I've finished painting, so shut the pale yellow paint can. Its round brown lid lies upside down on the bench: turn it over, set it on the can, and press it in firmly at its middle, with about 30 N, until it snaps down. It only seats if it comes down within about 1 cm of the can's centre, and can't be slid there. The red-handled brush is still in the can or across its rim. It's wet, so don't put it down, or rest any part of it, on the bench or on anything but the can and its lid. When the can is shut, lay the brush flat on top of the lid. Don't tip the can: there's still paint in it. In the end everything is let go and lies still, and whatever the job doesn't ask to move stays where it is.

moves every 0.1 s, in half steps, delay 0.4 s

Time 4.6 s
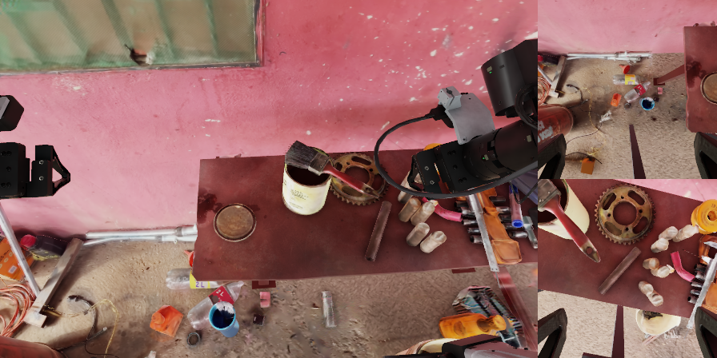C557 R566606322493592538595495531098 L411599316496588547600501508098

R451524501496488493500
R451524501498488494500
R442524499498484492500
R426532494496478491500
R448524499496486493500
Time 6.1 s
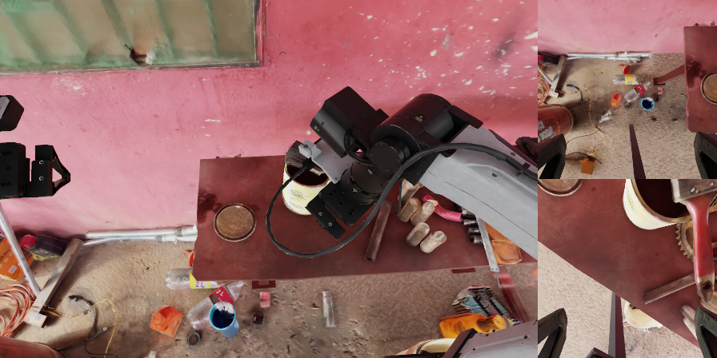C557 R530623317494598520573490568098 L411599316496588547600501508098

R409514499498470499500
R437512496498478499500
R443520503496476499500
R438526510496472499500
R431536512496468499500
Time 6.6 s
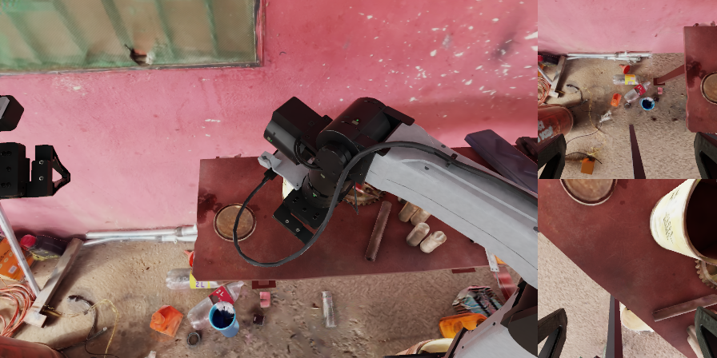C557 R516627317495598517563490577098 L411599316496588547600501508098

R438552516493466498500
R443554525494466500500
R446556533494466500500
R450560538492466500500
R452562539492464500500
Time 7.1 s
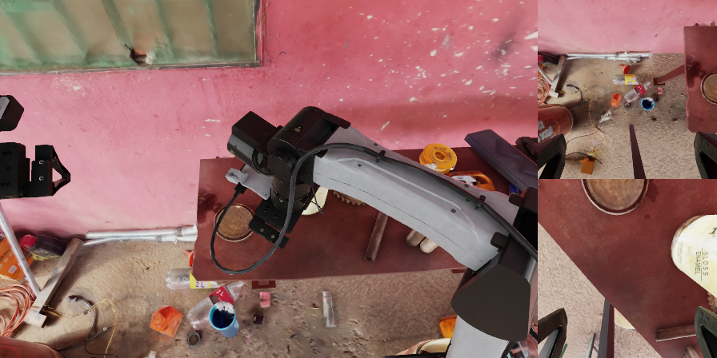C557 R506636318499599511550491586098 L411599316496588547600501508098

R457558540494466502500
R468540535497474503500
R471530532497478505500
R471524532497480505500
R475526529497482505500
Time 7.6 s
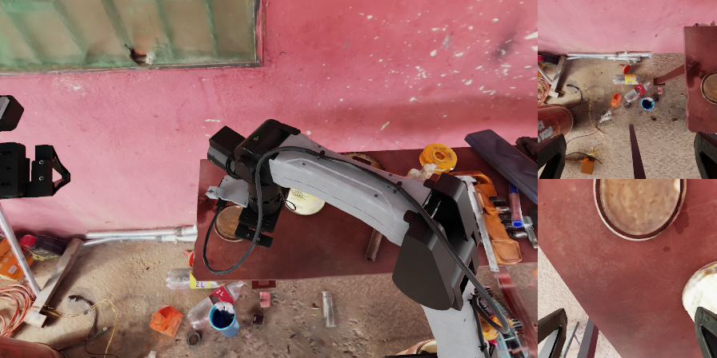C557 R498651323503600504531496595098 L411599316496588547600501508098

R481526523497486503500
R485522521497488503500
R482514519499490502500
R484512519499492502500
R486512518499492502500
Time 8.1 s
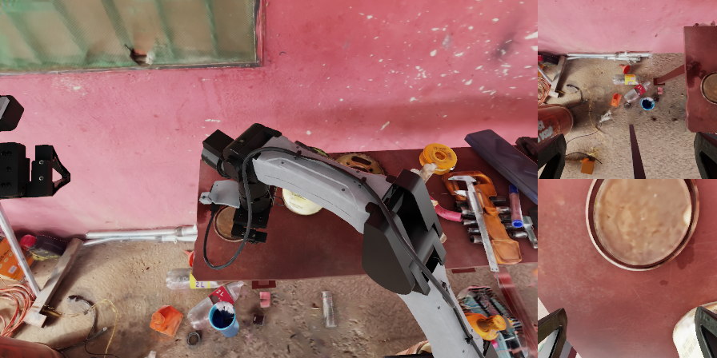C557 R494659328504600501519498598098 L411599316496588547600501508098

R488512518499492502500
R488512518497492503500
R491508515499494504500
R493504512
R496500507
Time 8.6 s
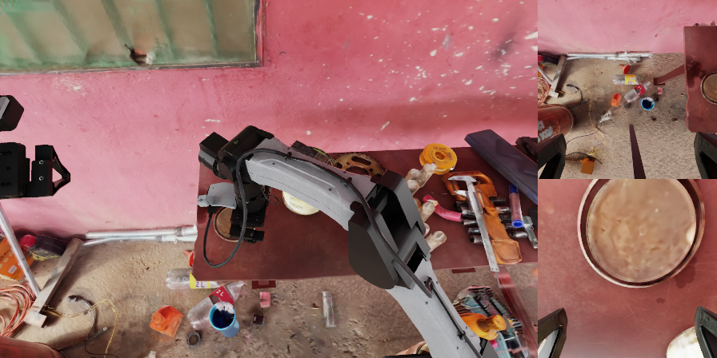C557 R492663330505600500513499599098 L411599316496588547600501508098

R496500507
R496500507
R496500507
R496500507
R495500503
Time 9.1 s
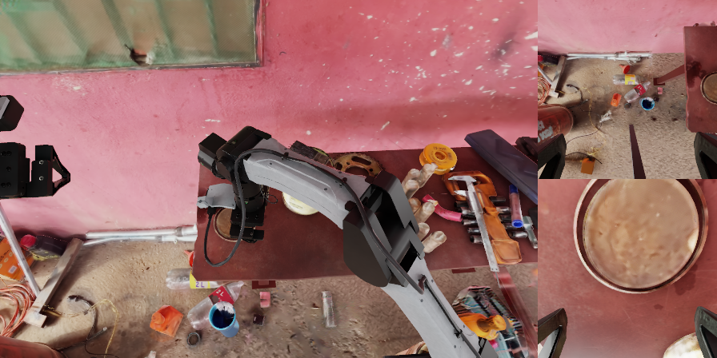C557 R491664330505600499510500599098 L411599316496588547600501508098

R495500503
R497500503
hold
hold
hold
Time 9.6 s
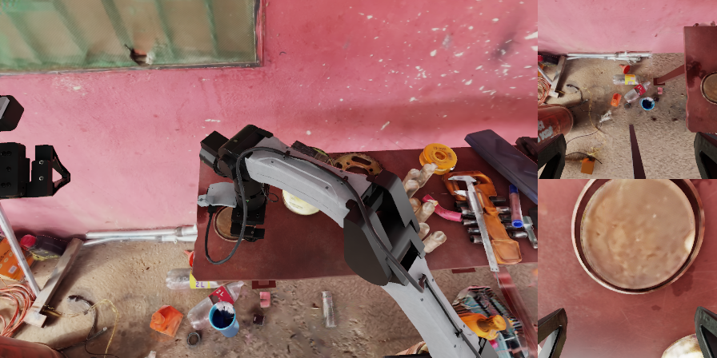C557 R491664331504600499510501599098 L411599316496588547600501508098

R497508503499502496500
R496520507498502492500
R496532507496502486500
R499536504498502484500
R501534504501502487500
R504526501502502493500
R504514499505502495500
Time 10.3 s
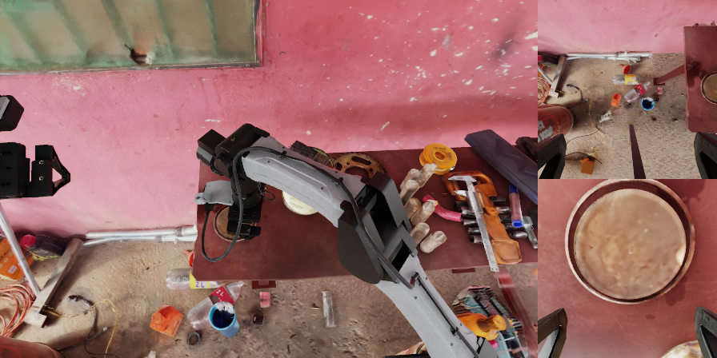C557 R489666333504600499510501599098 L411599316496588547600501508098

R503514495502502493500
R504516491500502492500
R498518494500502492500
R498518494500502492500
R496518493500502492500
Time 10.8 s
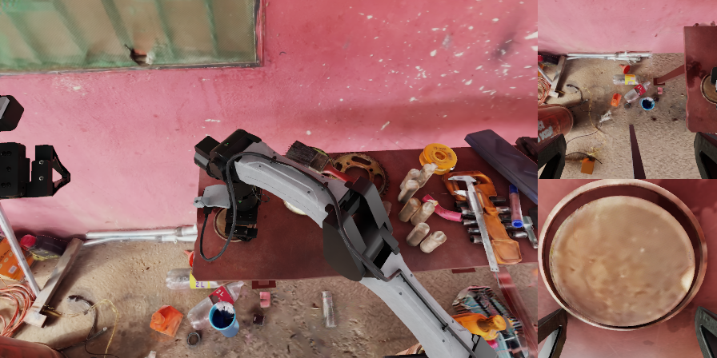C557 R488672334507600497510502599098 L411599316496588547600501508098

R493518489500502492500
R493518489500502492500
R495518487500500492500
R494518485498500492500
R495518483498500492500
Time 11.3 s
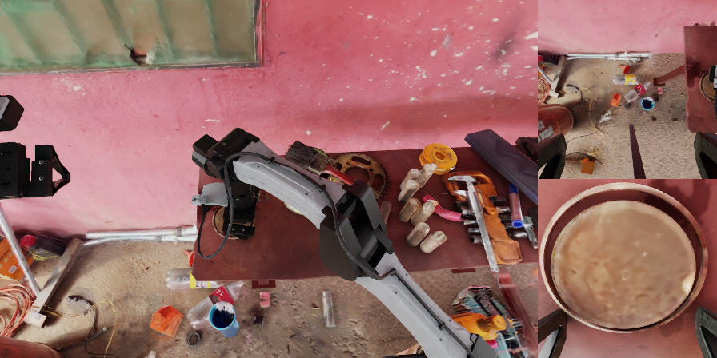C557 R487672336506600498511501599098 L411599316496588547600501508098

R497518482498500492500
R499520482498500492500
R501518481498500492500
R500500500500500500500
R500500500
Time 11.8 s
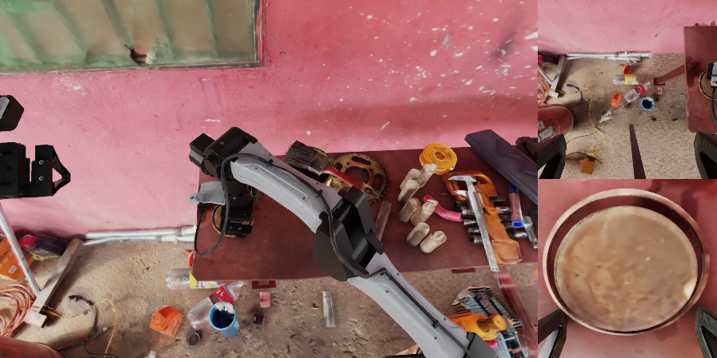C557 R485672337507600499511500599098 L411599316496588547600501508098

hold
hold
hold
hold
hold
hold
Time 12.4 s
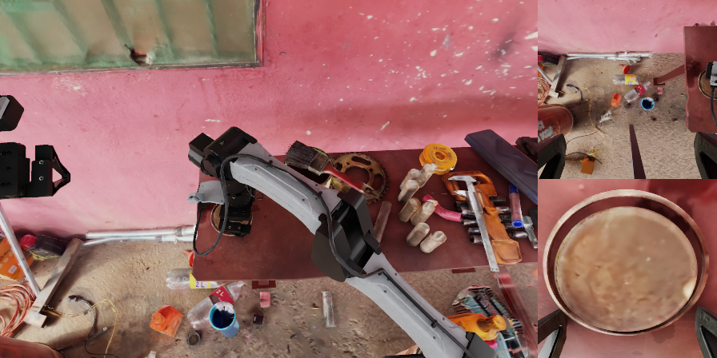C557 R485672337506600500511499599098 L411599316496588547600501508098

R501500498500500500495
R502502499500500500495
R505502497499500498495
R505502497499500498495
R505502497499500498495
R505502497499500498508
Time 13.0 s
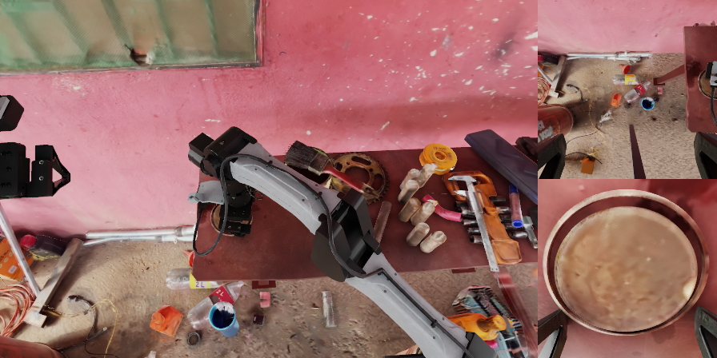C557 R485672337506600500511500599097 L411599316496588547600501508098

R505502497
R505500497
R505500497
R500500500500500500500
hold
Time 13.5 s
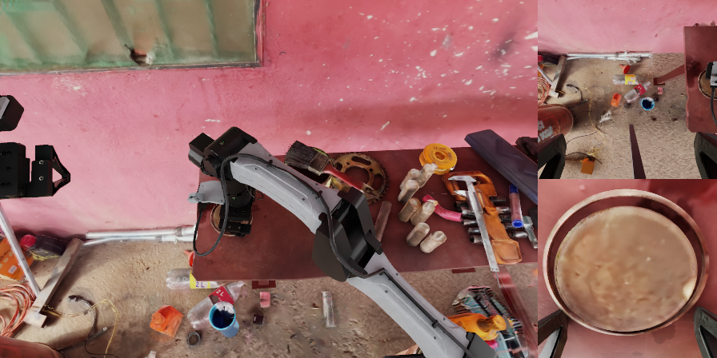C557 R485672337506600500511500599097 L411599316496588547600501508098

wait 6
R503484497502500501500 L516502512501496489500
R509468494503500505500 L531506525505494478500
R514450490507498511500 L554510540507492465500
R519430487510496516500 L570512548506490453500
R520416489517494525500 L582514545502488446500
R515402494524490535500 L588512543501486440500
R515398496525486541500 L590510536496486439500
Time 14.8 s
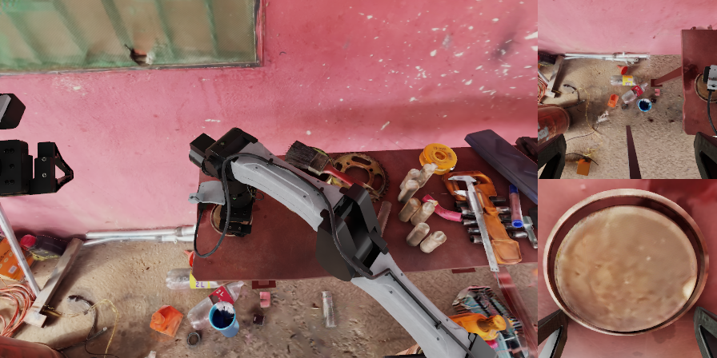C557 R485672337505600501511499599097 L412600318498587549600497509098

R520404497525484541500 L592508534494488437500
R526414497525482541500 L592506530490490438500
R526420495525482541500 L595506525486490438500
R525422493525482539500 L596504518484492438500
R523420492525482541500 L595504515480492439500
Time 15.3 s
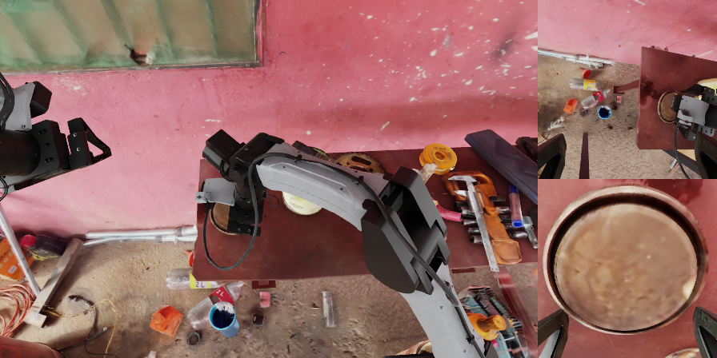C557 R487662335485598514508487599096 L426602327520583552593468516098

R523420492525480541500 L593502509476494440500
R522422490525480541500 L592500505474496441500
R522422490525480541500 L591500501470496442500
R521424486525480541500 L590498497469498444500
R521426486526480543500 L589498493465500445500
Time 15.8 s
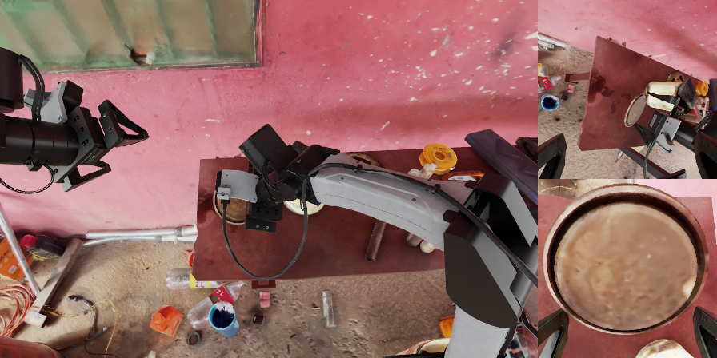C557 R490651336457586528505471596096 L442604333543576549577440524098

R521426484526480543500 L586496488464502447500
R520428482525478541500 L585496484462504448500
R520428480525478541500 L582494481460506449500
R520428480525478541500 L580494475456506451500
R522430480525478541500 L577494472453508454500
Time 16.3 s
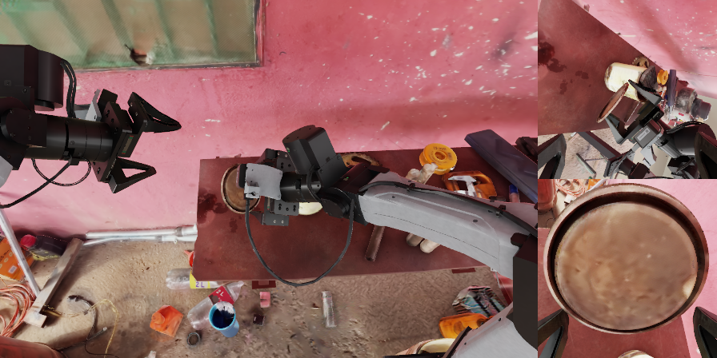C557 R493639337432563537506455589096 L457604334564565540554424536098

R523432477525478541500 L576492468452510457500
R523434476523480540500 L572492469450512457500
R524438473518480539500 L570494467453512463500
R523444476515482535500 L564496467459512469500
R521462478509484527500 L552496470465510476500
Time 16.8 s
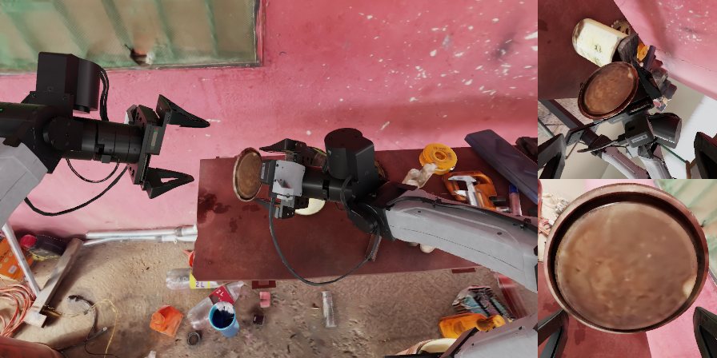C557 R496628338414533539513440579096 L472604332581553526534422552098

R514488482497488513500 L543496474473508482500
R509508487491494504500 L536498480480506487500
R508506492492496502500 L532502481485504491500
R509504496 L528500482488504493500
R509502496 L525498483490504494500
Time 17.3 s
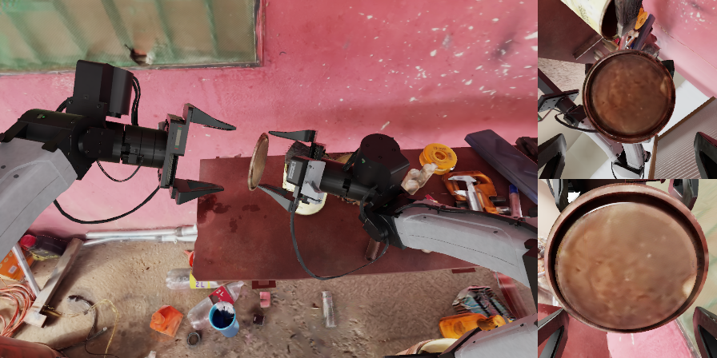C557 R499615336405503533521430568096 L483603328590542512524429566098

R510502497 L523496486492504494500
R508500498 L523496486493504496500
R506498498 L521498484493502496500
R503494497 L513498488
R501494498 L508498490
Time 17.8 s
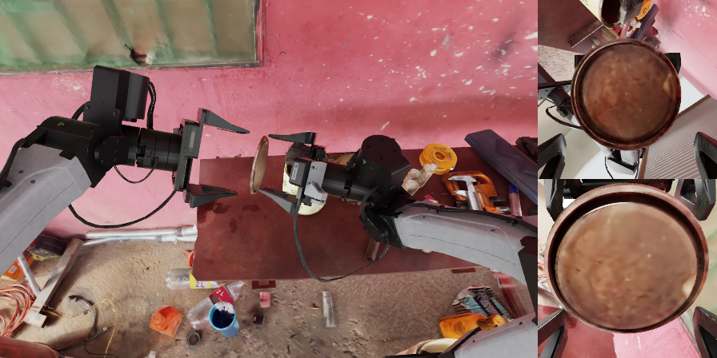C557 R499616335405504530520432571096 L489604326592539508522432570098

R501494498 L504494491
R501492498 L504494491
R502492499 L504494491
R502492499 L504494491
R502492499 L504492493
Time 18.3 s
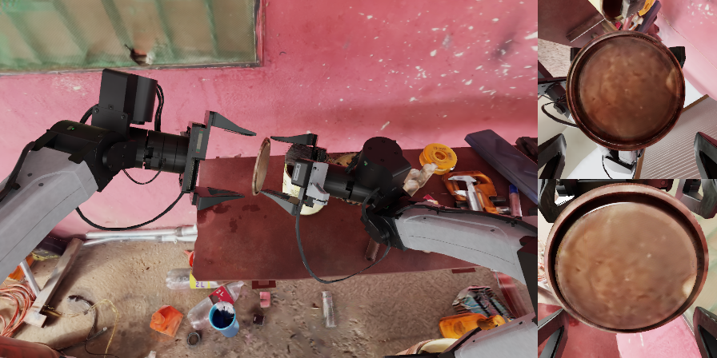C557 R500617335405504530520434572096 L491604325592538507522434572098

R500494500 L502490493
L500492494
L501494496
hold
hold
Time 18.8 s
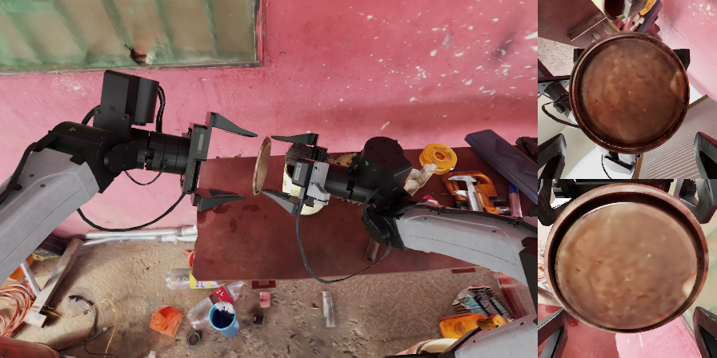C557 R500616335405503530520433572096 L491605325592538506522435573098

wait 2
L509498496
L519496493
L524496490
L523496492
L514498496499498504500
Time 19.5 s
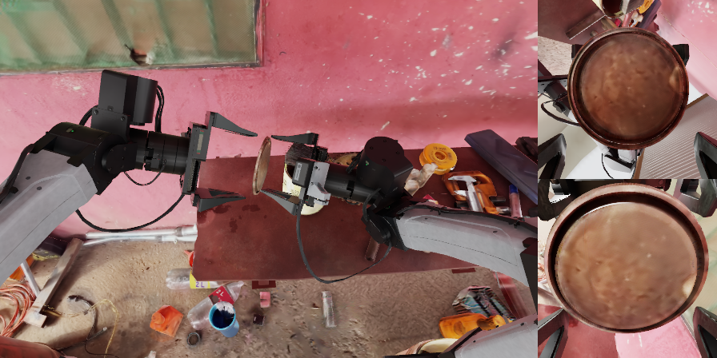C557 R500616335405503530520433572096 L492604324593537506522434572098

L508506506
L504510514
L502510516
L501514520
L504518524
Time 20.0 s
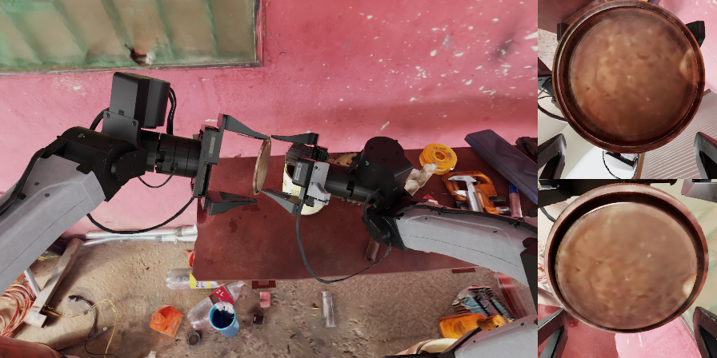C557 R500616335405503530520433572096 L496603322593536504523434571098

L504520524
L502522522
L501520520497496503500
L501518518
L500520516497496503500
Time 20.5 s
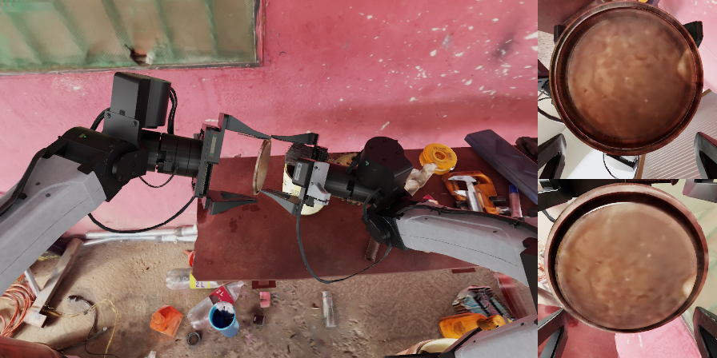C557 R500616335405503530520433572096 L497603322593536505523433570098

L500522515495496505500
L500522515495496505500
L499518513495496503500
L498510509
L499504504
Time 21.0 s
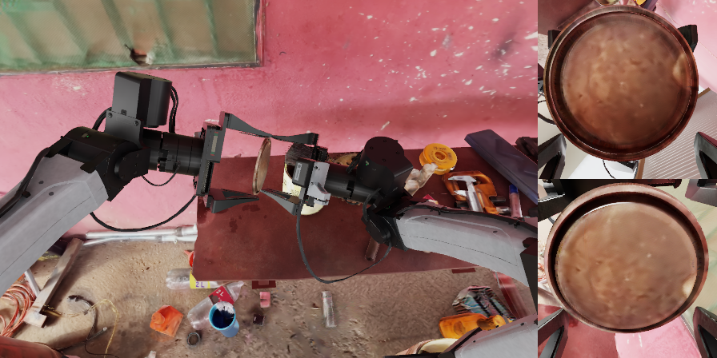C557 R500616335405503530520433572096 L497603323593536505522432570098

L499502502
L499502502500500500495
L501500502500500500495
L500500500500500500495
L500500500500500500495
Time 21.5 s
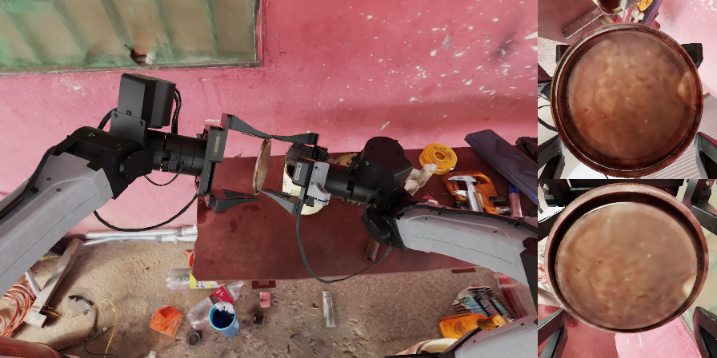C557 R500616335405503530520433572096 L497605325593538506522434572098

L500500500500500500495
L500498500500500500495
L500498500502500499495
L500500500502500499495
L500500500500500500508
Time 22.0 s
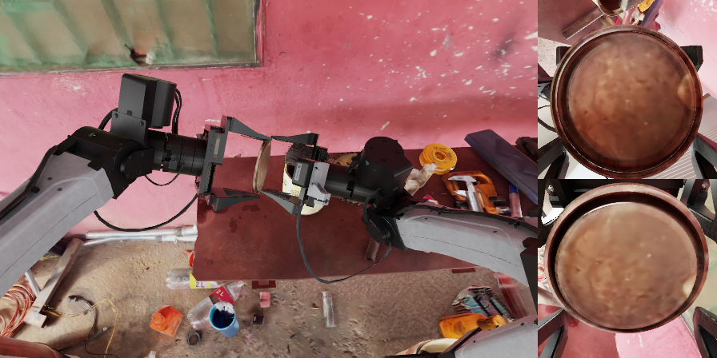C557 R500616335405503530520433572096 L497606325592538506522434572092

hold
hold
hold
L500500500500500500514
L500500500500500500507
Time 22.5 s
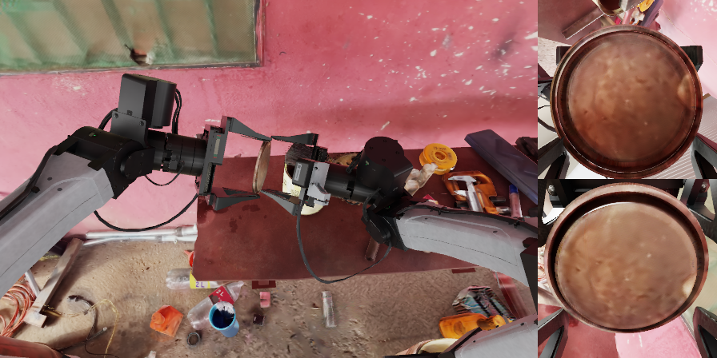C557 R500616335405503530520433572096 L497606325592538506522434572091

hold
hold
hold
hold
L501502504
L502506506
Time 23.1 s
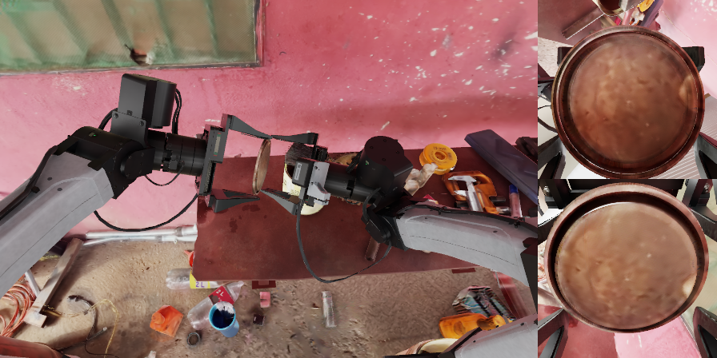C557 R500616335405503530520433571096 L497606325592538506522434572097

L502504506
L501502504
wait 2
L501502502500500500495
L501502502500500500495
L500502500500500500495
L500502500500502500495
L500502500500500500495
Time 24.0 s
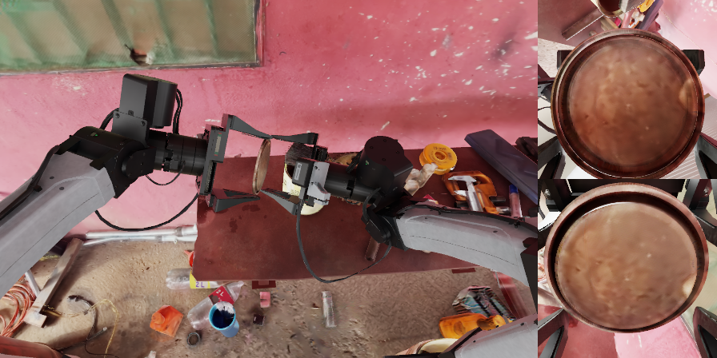C557 R500616335405503530520433571096 L497606325592538506522434572097

L502502499500502500508
hold
hold
hold
R500502500500500500514
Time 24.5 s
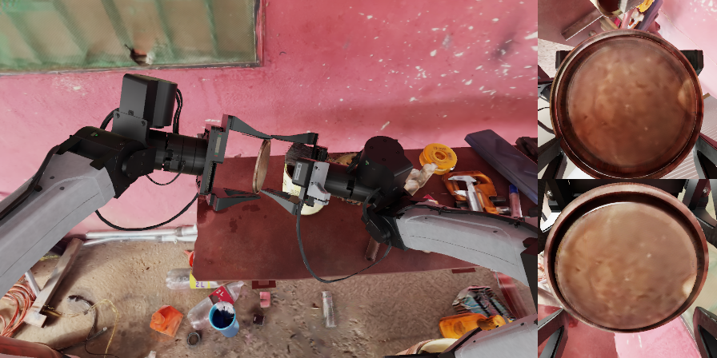C557 R500616335405503530520433571096 L497606325593538506522434572095

hold
hold
hold
hold
hold
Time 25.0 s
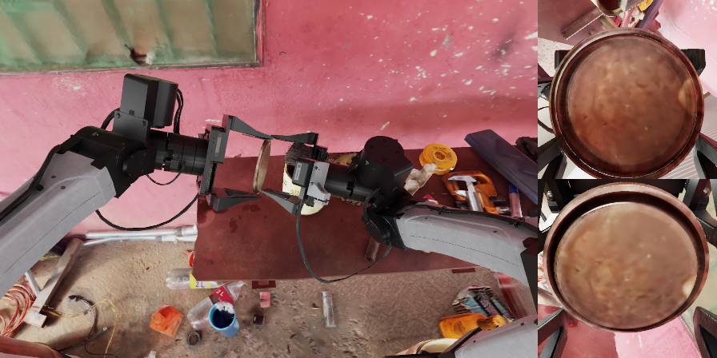C557 R500616335405503530520433571097 L498606325593537505523434572095

R501504502
R501508504
R516510504
R530514503
R548516500495504495500 L487502507503500503500
R560518499490508492500 L474504513506504507500
R561516495480512489500 L475498523520512511500
R556518492476514486500 L478486533537520513500
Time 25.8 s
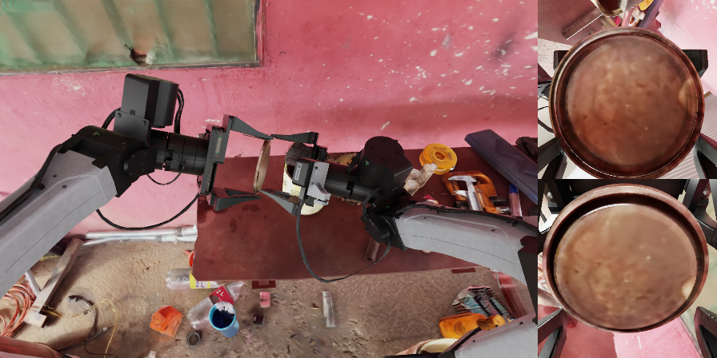C557 R500616335404502529520432571098 L498606325593537505523434571095

R554520494469518483500 L486486535549528514500
R555520498468522481500 L489492538554532517500
R557516504468526479500 L489496538556534518500
R556506510472528480500 L488498540557534520500
R554490517477528481500 L488498542557534520500
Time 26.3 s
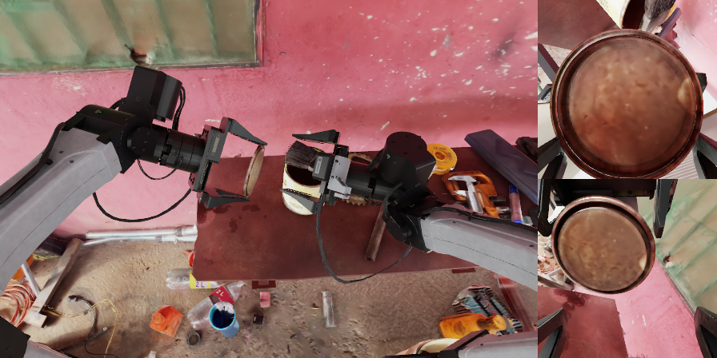C557 R510617335407512535521440577098 L494612327588548499534440572095

R555486519478528481500 L488500542555534521500
R555488519476528479500 L488504542553534521500
R556490516476530479500 L488506540551534522500
R556490516476530479500 L490508540550534524500
R558492516474528480500 L491508537548534525500
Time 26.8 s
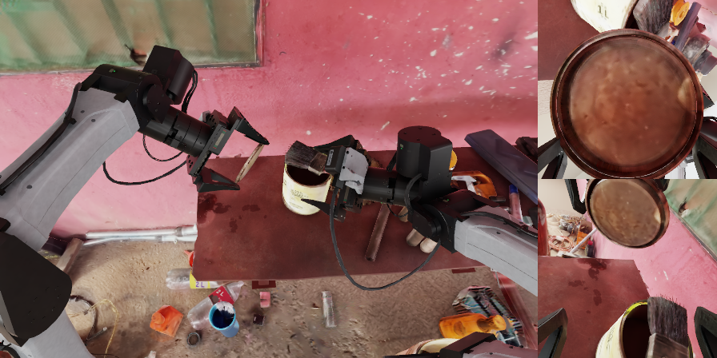C557 R521623334416537540526461588098 L492615333578563494558434548095

R558492516474528480500 L491508537546534525500
R556496516472528478500 L493508537546534525500
R555506514469528477500 L495510536544534526500
R556512516467528478500 L495510534542534526500
R557512514467528478500 L495510534542534528500
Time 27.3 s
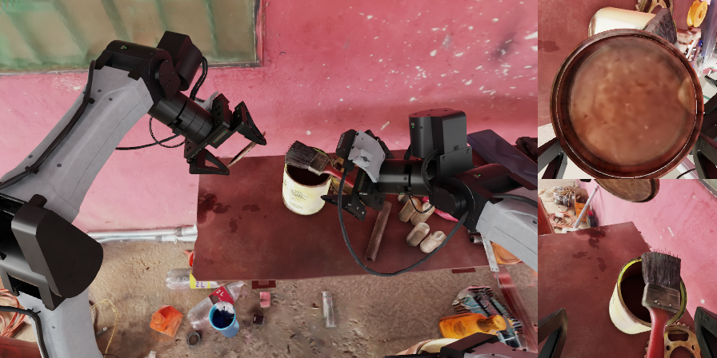C557 R531622334431558542536478590098 L488619341564577497576437519095

R557510514467528478500 L495510534542534528500
R557510512467526476500 L495510534542534528500
R559510512467526476500 L493510535541532529500
R542508512479518483500 L494508539541532529500
R527506509491512490500 L495508543542532528500
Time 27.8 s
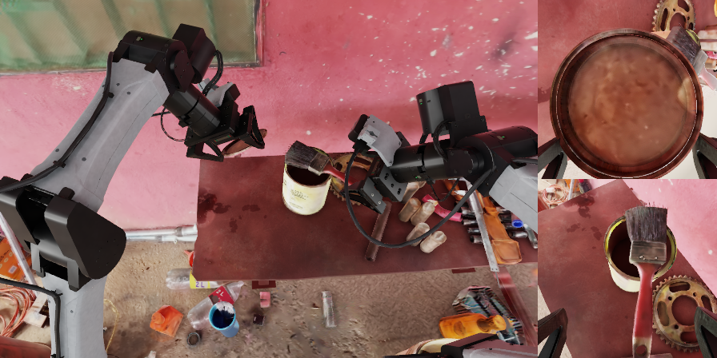C557 R541622334447577536549493587098 L486623348549587504587452489095

R515506502496506493500 L498500533532524519500
R510506499495502495500 L498502525527522518500
R510506497 L498504523523520517500
R508504498 L501508520523520517500
R506504500 L502506514518516512500
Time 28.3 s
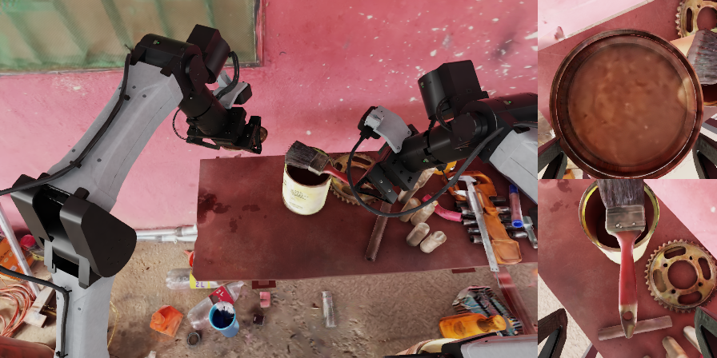C557 R548623336460587529559500581098 L484627354533593516589474463095

R504504501 L501506510515514511500
L501496512517514510500
L503494512520516511500
L504490514521516511500
L504486507517514508500
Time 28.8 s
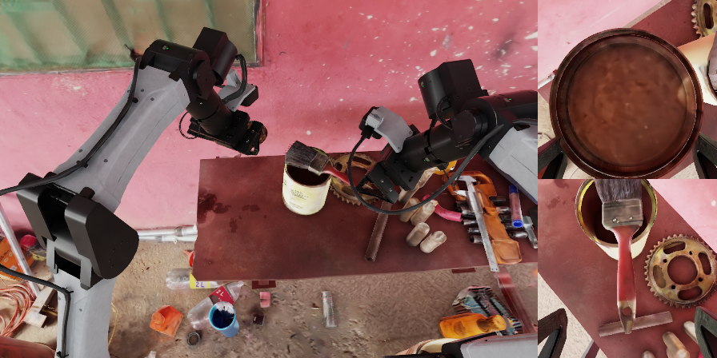C557 R549623336461588528560501580098 L483630358525594523586489451095

L503476503514510505500
L506472500512506499500
L508472500512504497500
L510472497509502496500
L510466497509502496500
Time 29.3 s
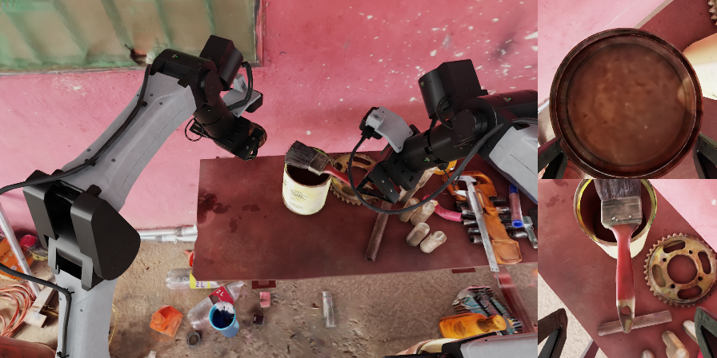C557 R549623336461588528560501580098 L482634361519594528583500444095

L507466496509502494500
L506468498509502494500
L501476498505500497500
L501492498
L500504500
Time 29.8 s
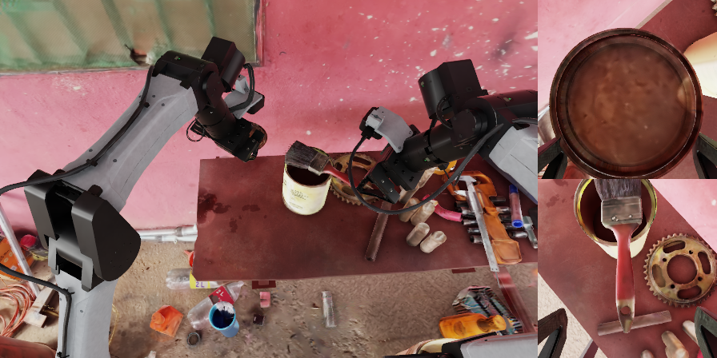C557 R549623336461588528560501580098 L482634361518594529582502442095

L502506499
L500506500
L500506500
L500506500
L501506502
L501506502
L501506502
L501506502
L501506502
L500506500
L501506502
L500506500
L501504502
L500504500
L501504502
R491514504500500500493 L501504502
R483528506499498498493 L501504502
R475544508497496497486
R476556502493496496486
R476552496493496496486 L500496500
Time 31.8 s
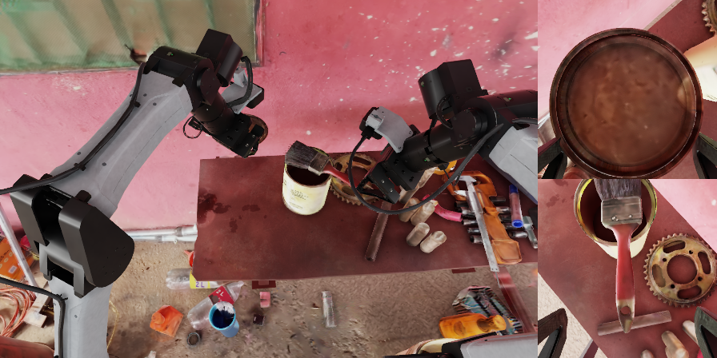C557 R549623336461588528560501580096 L483630361520592533582503442095

R480544495493498496486
R482538496495498497486
R482538496495498497486
R486536493495498497487
R485532491495500497492
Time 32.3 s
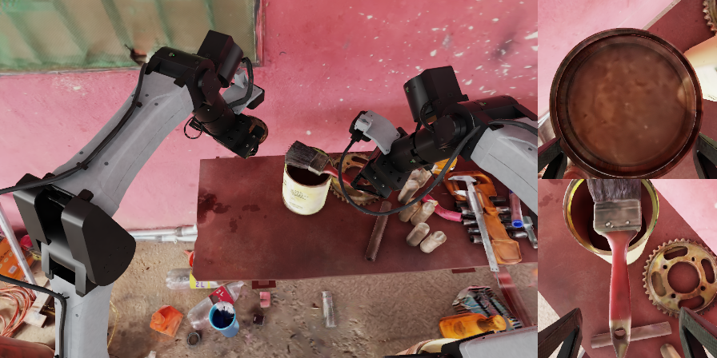C557 R546629339462588527558500581072 L483630361520593532582503442095

R486532493
R486532493
R486534493
R489530490
R491524490495500497493
